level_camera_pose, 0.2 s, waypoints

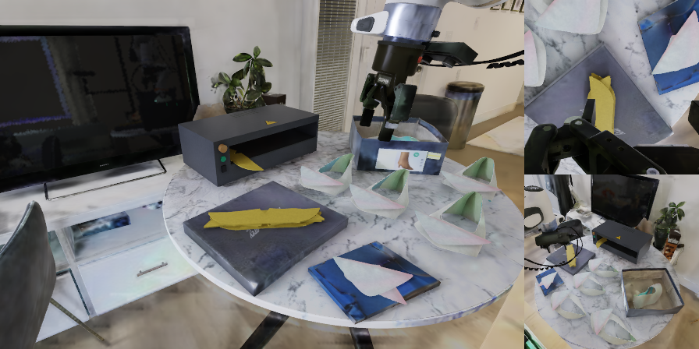R 218 183 537, -13 99 -1, 6 0 -100, 88. Camera 445, -1 45 89, 100 2 0
R554546384487599499506500400088

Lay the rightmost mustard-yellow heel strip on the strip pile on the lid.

R554545385487599499506500400088
